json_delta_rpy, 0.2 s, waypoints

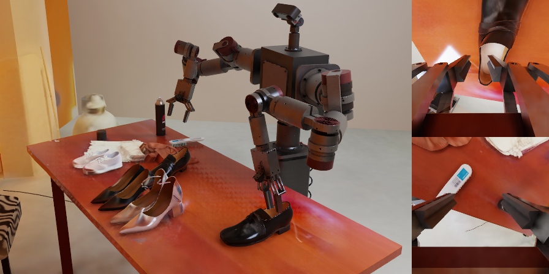R 309 -475 115, 28 -2 -96, 63 -75 20, 82. L 266 483 105, -17 17 -97, 21 -96 -20, 33. Camera 942 1676 840, -32 -88 -34, -94 34 0

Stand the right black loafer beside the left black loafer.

{"right": {"position": {"x": -0.3, "y": 2.0, "z": -1.1}, "rotation": {"roll": 0.0, "pitch": 0.0, "yaw": 0.1}}, "left": {"position": {"x": 0.9, "y": -1.6, "z": 7.5}, "rotation": {"roll": -0.1, "pitch": 0.1, "yaw": 0.3}, "grip": 0.41}}
